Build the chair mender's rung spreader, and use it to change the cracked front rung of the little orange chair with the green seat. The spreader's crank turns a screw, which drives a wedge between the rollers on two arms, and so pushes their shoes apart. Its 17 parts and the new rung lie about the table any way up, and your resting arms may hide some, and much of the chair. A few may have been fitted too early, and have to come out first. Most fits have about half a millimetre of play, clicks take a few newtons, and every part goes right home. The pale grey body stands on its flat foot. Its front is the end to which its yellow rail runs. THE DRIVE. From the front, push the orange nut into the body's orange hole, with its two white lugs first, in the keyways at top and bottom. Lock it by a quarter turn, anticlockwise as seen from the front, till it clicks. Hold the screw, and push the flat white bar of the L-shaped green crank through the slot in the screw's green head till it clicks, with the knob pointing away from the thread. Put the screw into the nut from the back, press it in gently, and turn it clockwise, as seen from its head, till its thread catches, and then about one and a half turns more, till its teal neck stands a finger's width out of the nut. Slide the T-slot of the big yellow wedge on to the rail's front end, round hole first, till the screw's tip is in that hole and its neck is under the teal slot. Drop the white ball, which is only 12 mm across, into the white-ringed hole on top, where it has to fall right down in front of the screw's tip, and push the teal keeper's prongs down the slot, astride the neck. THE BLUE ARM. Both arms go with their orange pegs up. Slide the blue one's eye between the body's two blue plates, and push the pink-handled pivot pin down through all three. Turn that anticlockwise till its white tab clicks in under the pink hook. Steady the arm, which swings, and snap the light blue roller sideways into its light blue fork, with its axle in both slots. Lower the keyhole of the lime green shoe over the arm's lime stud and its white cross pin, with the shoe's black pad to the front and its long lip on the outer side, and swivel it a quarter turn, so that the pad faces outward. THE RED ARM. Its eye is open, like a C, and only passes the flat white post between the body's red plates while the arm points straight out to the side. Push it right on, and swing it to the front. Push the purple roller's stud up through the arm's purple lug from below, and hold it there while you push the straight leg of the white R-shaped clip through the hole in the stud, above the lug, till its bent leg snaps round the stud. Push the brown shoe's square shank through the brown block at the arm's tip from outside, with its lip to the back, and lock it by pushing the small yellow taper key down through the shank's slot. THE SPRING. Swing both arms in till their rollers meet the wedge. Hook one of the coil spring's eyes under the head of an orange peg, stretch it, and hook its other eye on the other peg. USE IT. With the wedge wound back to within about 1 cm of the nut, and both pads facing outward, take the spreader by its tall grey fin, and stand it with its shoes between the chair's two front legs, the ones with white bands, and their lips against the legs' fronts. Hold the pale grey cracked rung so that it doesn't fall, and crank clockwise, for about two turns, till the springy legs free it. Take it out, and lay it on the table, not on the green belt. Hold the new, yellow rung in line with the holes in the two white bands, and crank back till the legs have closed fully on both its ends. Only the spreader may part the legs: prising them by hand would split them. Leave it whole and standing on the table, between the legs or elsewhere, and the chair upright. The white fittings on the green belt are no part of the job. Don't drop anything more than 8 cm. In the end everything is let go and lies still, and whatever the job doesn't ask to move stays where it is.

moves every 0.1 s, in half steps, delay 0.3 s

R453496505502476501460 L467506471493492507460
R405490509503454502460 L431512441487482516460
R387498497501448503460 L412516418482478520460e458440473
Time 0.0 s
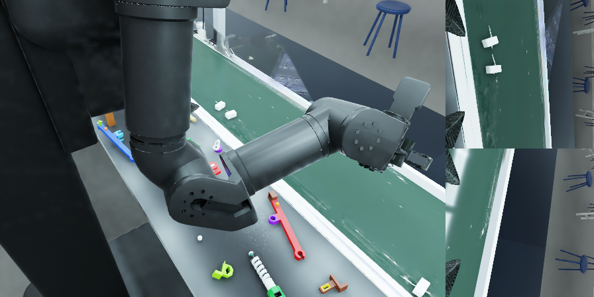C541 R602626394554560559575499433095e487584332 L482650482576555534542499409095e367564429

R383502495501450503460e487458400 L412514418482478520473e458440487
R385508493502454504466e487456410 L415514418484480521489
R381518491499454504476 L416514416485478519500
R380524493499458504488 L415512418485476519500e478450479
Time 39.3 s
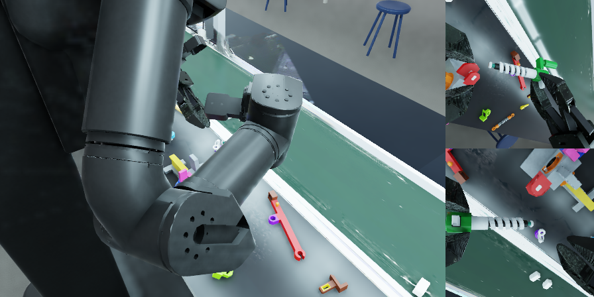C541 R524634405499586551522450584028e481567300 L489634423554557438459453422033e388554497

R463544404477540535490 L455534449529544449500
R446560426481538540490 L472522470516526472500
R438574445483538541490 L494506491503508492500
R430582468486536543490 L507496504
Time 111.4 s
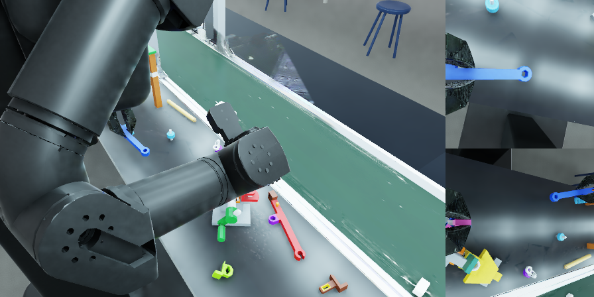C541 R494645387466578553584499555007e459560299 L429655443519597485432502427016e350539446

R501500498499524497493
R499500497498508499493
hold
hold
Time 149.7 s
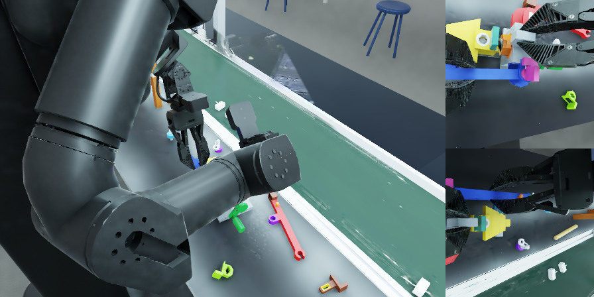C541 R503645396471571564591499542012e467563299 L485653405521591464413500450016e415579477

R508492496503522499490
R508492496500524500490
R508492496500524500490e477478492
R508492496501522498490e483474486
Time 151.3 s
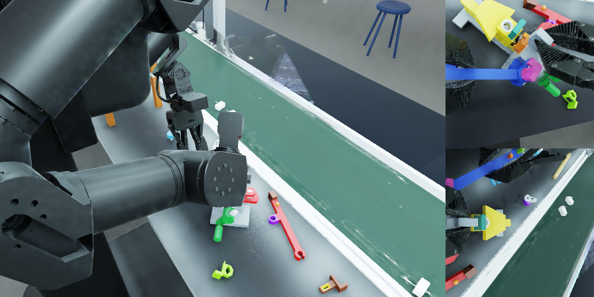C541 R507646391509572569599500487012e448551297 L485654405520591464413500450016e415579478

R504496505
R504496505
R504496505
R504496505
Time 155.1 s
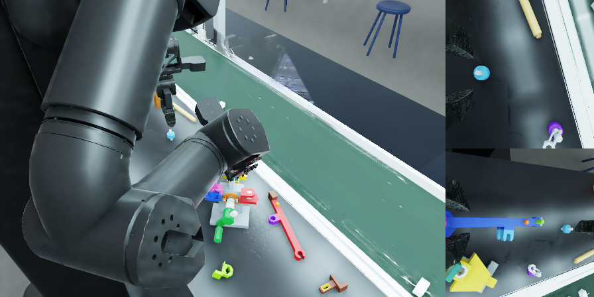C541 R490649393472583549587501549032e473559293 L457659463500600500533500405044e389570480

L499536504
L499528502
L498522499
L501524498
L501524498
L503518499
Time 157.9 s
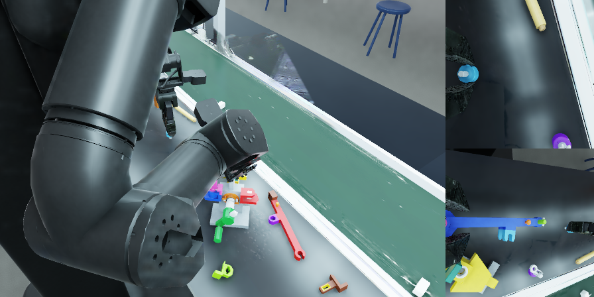C541 R490651394473583548587500549029e473559293 L457668462498600498534499406025e392573478

R492520516 L562490452482488502490
R496512514 L540496471487492501490e535508509
R499504509 L539498473495496497490e523504505
R501498506 L545496465498500492490
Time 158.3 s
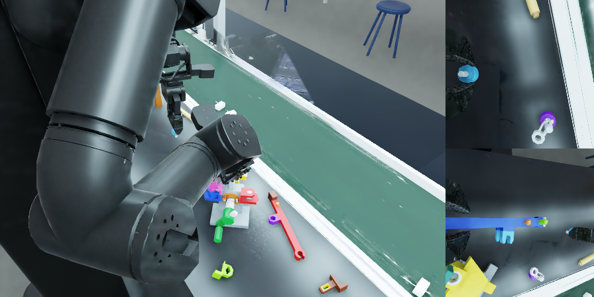C541 R488655396474583548588499548026e472562296 L464663456497599489539491409025e396575477

L557494446495500489490
L540494464497500493490
L538492465500500493490
L543492456504500491490
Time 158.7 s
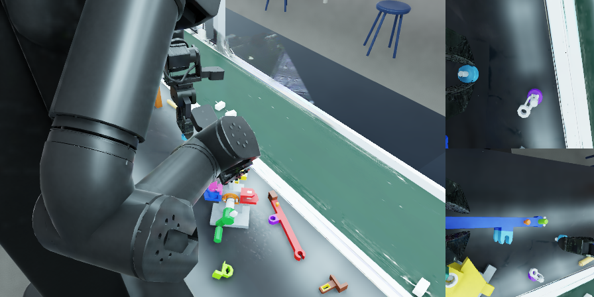C541 R488656397474583549588499548026e472563297 L473662449501599484542486410025e402578476

L552488439500502488490
L531492456500502493490e514506493
L529492459503500495490e520508492
L536490452507502497490
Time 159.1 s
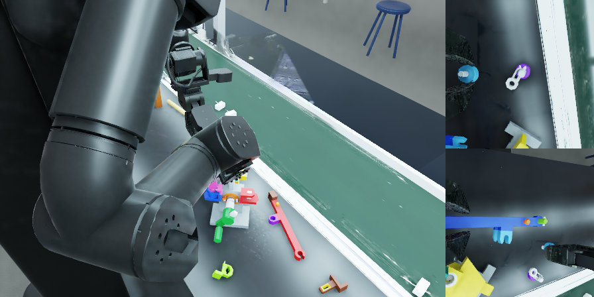C541 R488656397474583549588499548026e472563297 L482661441506599485541484410025e405581471

L543486435505502496490
L531490456
L519498464505502503490
L514502468509502508490
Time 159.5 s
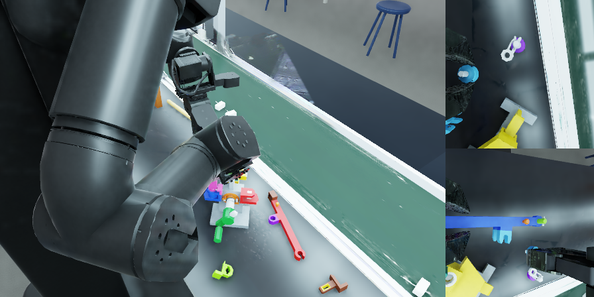C541 R488656397474583549588499548026e472563297 L488660431509599488540485410025e410583466

L515500459506502506490e540506490
L511502472507502504490e533500505
L508502484507502504490
L507500483505502503490
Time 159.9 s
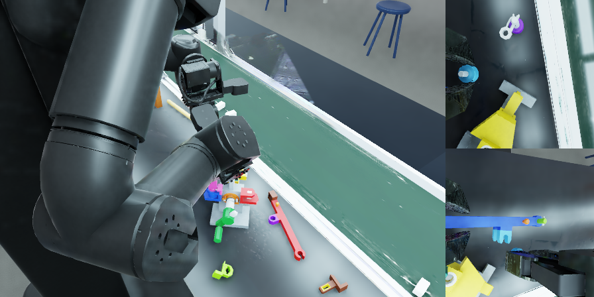C541 R488656397474583549588499548026e472563297 L492659423506599492540490409025e416586460

L507500483
L507502486502502504490e528496516
L508502488e531494523
L509500494506502502490
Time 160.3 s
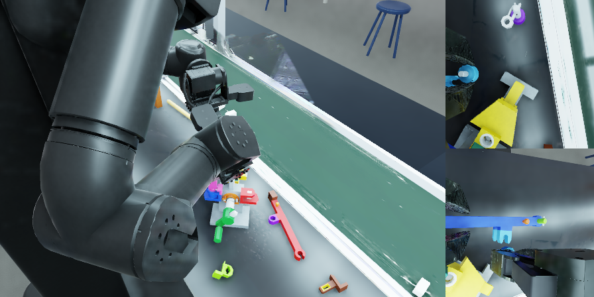C541 R488656397474583549588499548026e472563297 L493660419504600496540494408025e420586460

L503500495
R500500500500500500474 L503500495e516496513
R500500500500500500474 Le512496518
R500500500500500500482 L501500506
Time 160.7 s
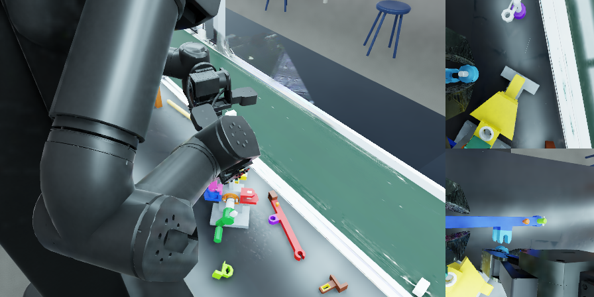C541 R488656397474583549588499548026e472563297 L494660417502600497540497408025e424586461

R500500500500500500485
R500500500500500500485
R500500500500500500485
hold
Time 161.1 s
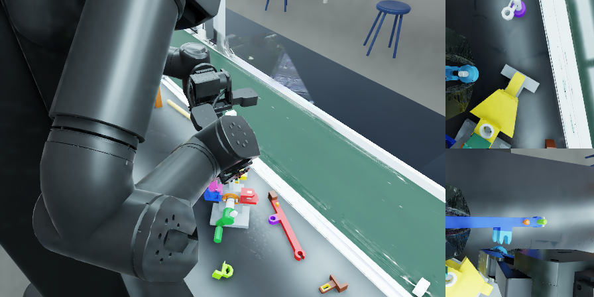C541 R488656397474583549588499548016e472563297 L494660417502600498539497408025e426585463

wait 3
L496500499503500499490
L492498497504502498490
L493500496
L495502497e502498511
Le505496511
hold
hold
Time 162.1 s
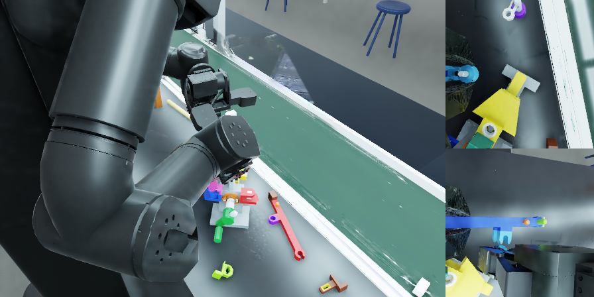C541 R488656397474583549588499548016e472563297 L493660416503600499539498408025e425585463

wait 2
L494500498
L491500496
L486502496
L484502495e501494517
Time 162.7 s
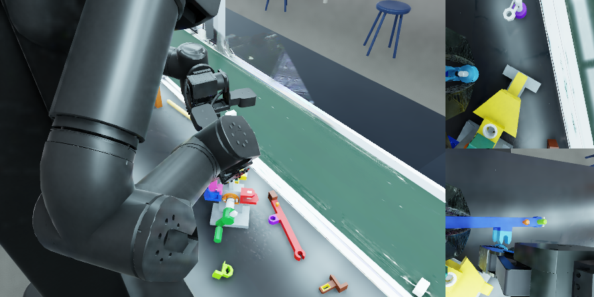C541 R488656397474583549588499548016e472563297 L493660416503600499539498408025e425585464

L484502495e502492523
L488500497
L489500495
L486500496
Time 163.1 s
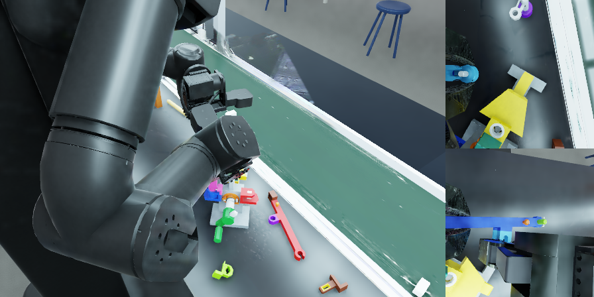C541 R488656397474583549588499548016e472563297 L491660415502600499539498408025e424584465

L481500492e500494514
L482500491e502494518
L486500493
L489500495
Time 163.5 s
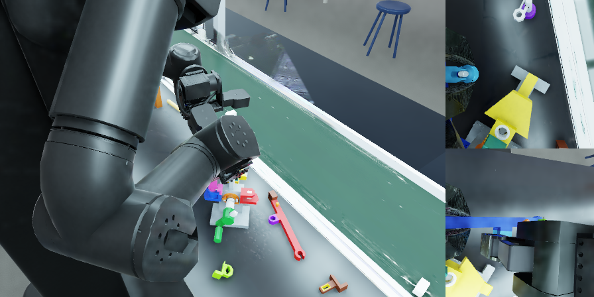C541 R488656397474583549588499548016e472563297 L489660415503600499539498408025e424584467

L486500493
L481500492
L482502491e502496511
L500500500500500500490
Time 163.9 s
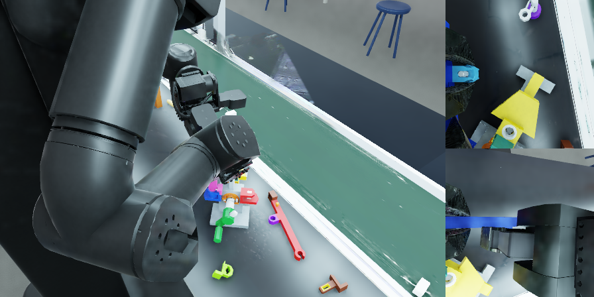C541 R488656397474583549588499548016e472563297 L487660414503600500539498408025e424583469

R504502501 L500500500
R503502499
hold
hold
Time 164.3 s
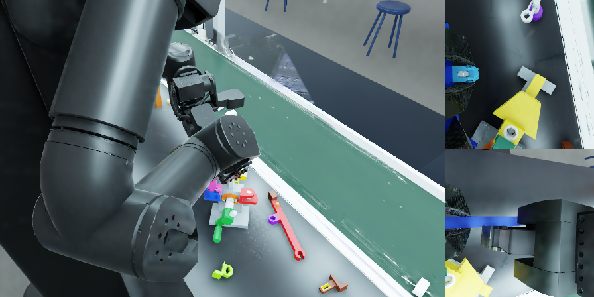C541 R487656397473583549587499549016e472563297 L486660414504600500539499408025e424583471

L497500498500500500515
L497500498500498500515
L497468498500500500514
L497438501500500500507
L507420514494512498507
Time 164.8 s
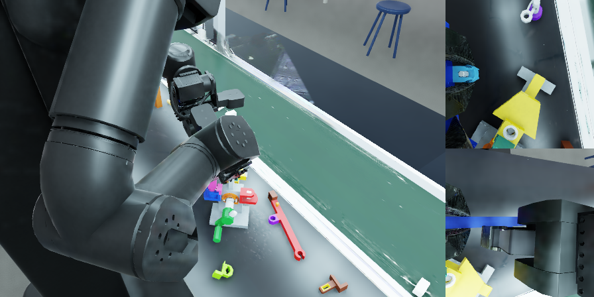C541 R487656397474583549587499548016e472563297 L486659414504600500540498408029e424582472

L514418540493530496506
R504500501500506500490 L500424562479546488500e506416614
R506500502500512500490 L483430577465560480500e474388634
R509500501500514500490 L478452603474560466500
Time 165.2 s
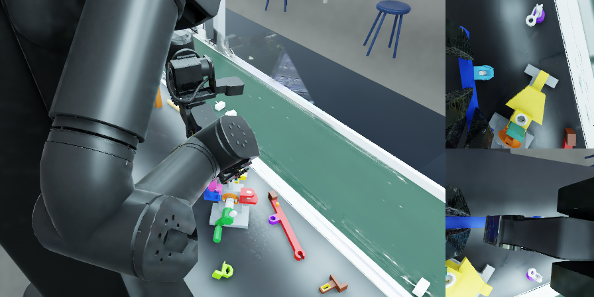C541 R487656398474583549588499548016e471563297 L484648414502600495534495406041e429575483

R509500501500514500490 L489466586480552458500
R504500501500510500490 L487482556490532472500
R503500499500504500514 L491490542493530474500
R503500499500500500509 L493494524493526478500
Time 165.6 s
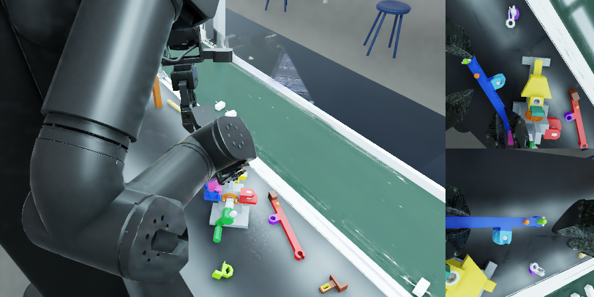C541 R488656398477583551591499542016e469562297 L480636426513595470490471405044e422558503

R501500498500500500507 L487498534492528476500
L490498522491528477500
R503474485 L481504528495534475500
R503472485 L486502515494530480500
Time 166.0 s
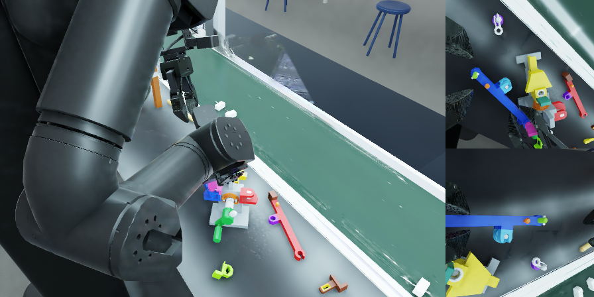C541 R489656398479583552592499539023e467562297 L479634434522589460463469412044e410547509

R508460474497500501500 L471506522492542476500
R506440458483492503529 L476508525489558462500
R507422449472484503529 L463520538491566458500
R514412447462472504523 L460524536490564460500
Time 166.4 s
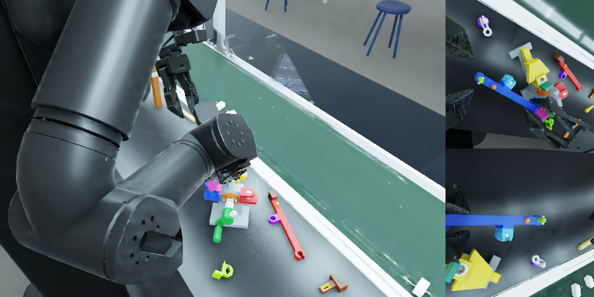C541 R490652396479583551592499539024e468560295 L477634438526582449438474426044e400539511

R517410442455462506509 L466524537490562460500
R553456444466452511500 L480520527497536479500
R578508443477448521500 L496512514501508496500
R599550429486450517500
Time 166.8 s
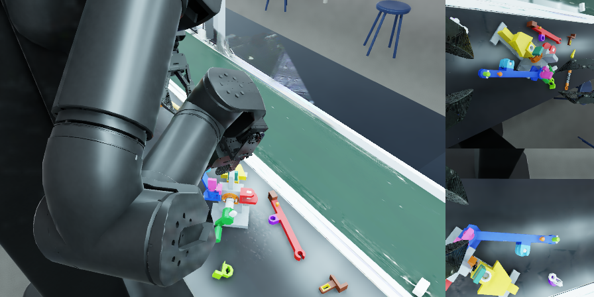C541 R491637382469592525585516550052e478559293 L471635443521569431406495466044e395535510

R592564433498452518500e613464507
R573576429507452519500e597464509
R568580422514450519500
R542580418528460523500
